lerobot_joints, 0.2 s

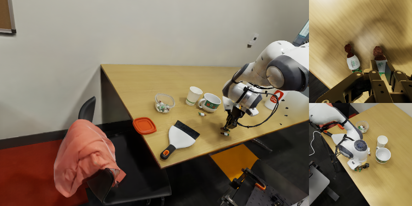R joints -1 54 -43 -113 60 142 65, 405 -409 20, 0 0 -100, 52 -86 0, 18. Camera 295 649 666, 43 -70 -56, -70 -66 28
{"j1.pos": -0.9, "j2.pos": 54.0, "j3.pos": -42.7, "j4.pos": -112.5, "j5.pos": 59.6, "j6.pos": 142.0, "j7.pos": 65.3, "grip.pos": 20}

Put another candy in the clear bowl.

{"j1.pos": -0.6, "j2.pos": 53.6, "j3.pos": -43.0, "j4.pos": -112.9, "j5.pos": 59.5, "j6.pos": 141.9, "j7.pos": 65.2, "grip.pos": 0}
